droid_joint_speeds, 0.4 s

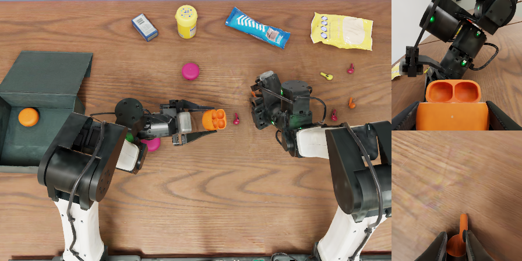R joints 9 113 43 29 -15 -11, 428 -137 14, 67 37 -65, 46 -89 -3, 15. L joints -16 121 39 82 68 15, 325 -8 127, 10 -99 0, -96 -10 -25, 49. Camera 31 31 906, 33 -1 -94, -1 -100 1

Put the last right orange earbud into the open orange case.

[0.00, -0.56, 0.62, -1.62, -0.23, -0.86, 0.89, 0.00, 0.00, 0.00, 0.00, 0.00, 0.00, 0.58]
